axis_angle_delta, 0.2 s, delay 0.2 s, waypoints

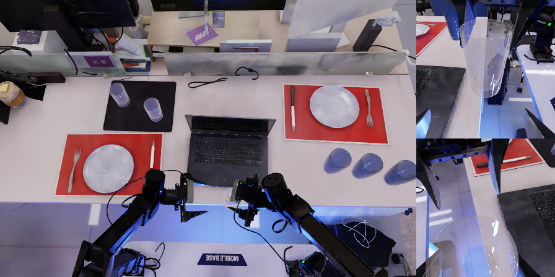R 213 -34 177, 18 79 -58, 98 -22 -1, 61. L 218 62 148, 4 -96 -27, -100 -4 1, 87. Camera 1 2 1209, 38 5 -92, 3 -100 -4

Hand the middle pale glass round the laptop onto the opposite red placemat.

right position: -0.7 -11.0 0.0; rotation: -0.02 0.02 -1.00 16.5; gripper: 4.6
left position: -1.9 3.2 4.4; rotation: -0.03 -0.01 1.00 8.6; gripper: 8.7
